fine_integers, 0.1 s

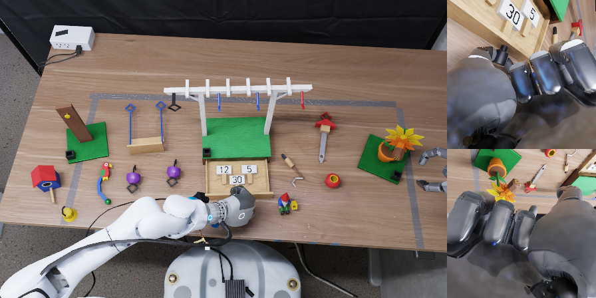R 399 -424 280, 12 51 -85, -95 30 5, 42, tips -49 -140 237, -46 -189 237, -20 -146 137, 1 -146 132, 19 -154 122. L 385 1 25, 64 5 -77, 7 -100 0, 17, tips -31 156 230, -32 183 232, -8 146 136, 12 148 131, 31 153 121. Camera 26 25 1133, 43 2 -90, 5 -100 0
39852,-42371,27997,-15720,21681,5007,4246,-4925,-13959,23676,-4597,-18936,23660,-2034,-14567,13707,64,-14623,13162,1946,-15369,12200,38545,117,2541,-29245,-1022,-10649,1705,-3143,15603,23004,-3186,18295,23177,-784,14613,13614,1243,14784,13055,3100,15346,12071

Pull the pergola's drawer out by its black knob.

39845,-42376,27976,-15723,21677,5008,4410,-4923,-13967,23675,-4593,-18925,23658,-2033,-14567,13707,64,-14623,13162,1946,-15369,12200,37837,107,2541,-29272,-1044,-10643,0,-3135,15608,22999,-3178,18277,23169,-787,14618,13608,1246,14780,13060,3100,15346,12071
